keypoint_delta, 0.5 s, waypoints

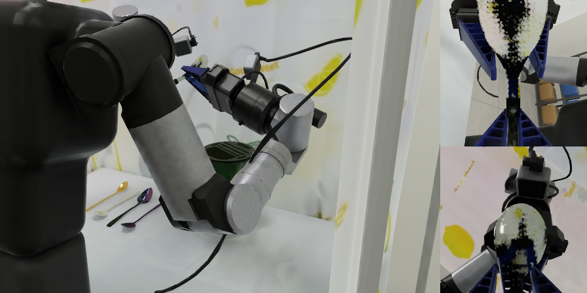R -72 209 1051, -72 -31 62, 20 76 61, 33. L -114 234 1034, 49 30 -82, -24 -85 -46, 11. Camera 634, 0 34 94, 100 0 0

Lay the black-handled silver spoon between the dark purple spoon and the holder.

R539514460499497497501504503 L478517526515542523502522517
